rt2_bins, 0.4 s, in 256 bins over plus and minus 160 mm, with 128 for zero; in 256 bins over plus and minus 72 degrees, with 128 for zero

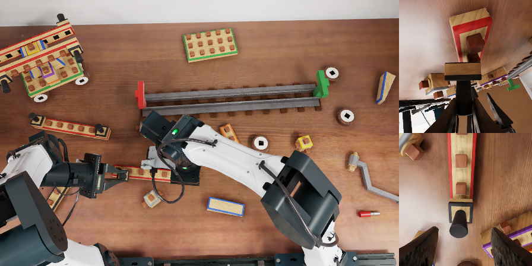R 242 60 74, 0 1 -100, 99 -11 0, 57. L 230 231 72, 11 -72 -69, 95 -14 29, 17. Camera 31 29 898, 35 0 -94, -3 -100 -1

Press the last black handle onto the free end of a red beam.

0 128 128 128 128 128 128 100 129 128 128 128 128 129 255
